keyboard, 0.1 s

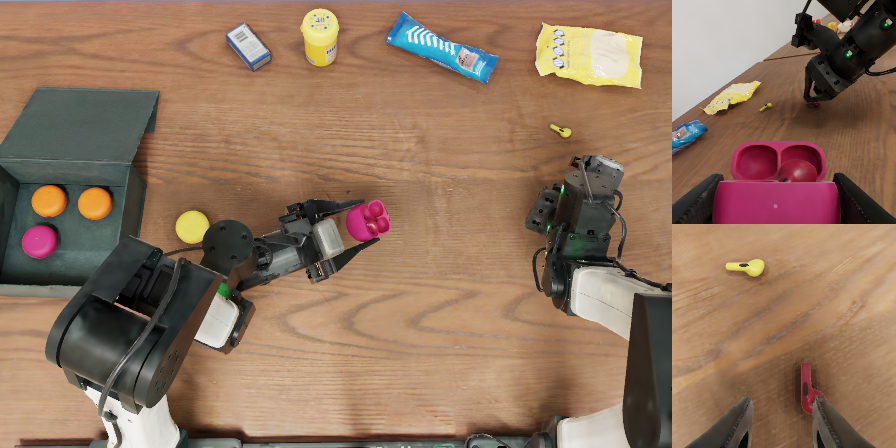R 347 859 343, 30 64 71, 91 2 -41, 29. L 39 768 268, 93 2 37, 36 23 -91, 49. Camera 906, 1 94 33, 100 -1 0

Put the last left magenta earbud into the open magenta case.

L> x11
